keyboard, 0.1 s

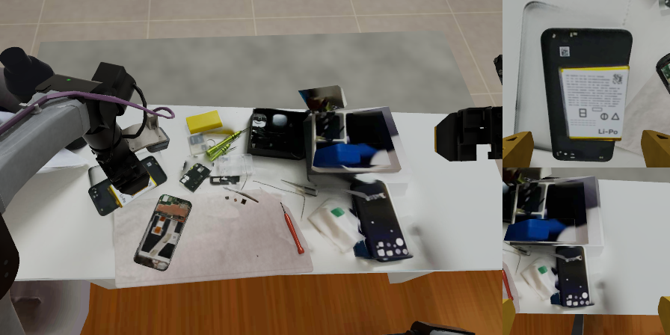R 335 410 252, -2 88 47, 100 0 5, 93. L -225 656 308, 1 100 1, 60 0 -80, 70. Camera 719, 4 90 44, 100 -4 0

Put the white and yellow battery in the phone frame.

L> x1
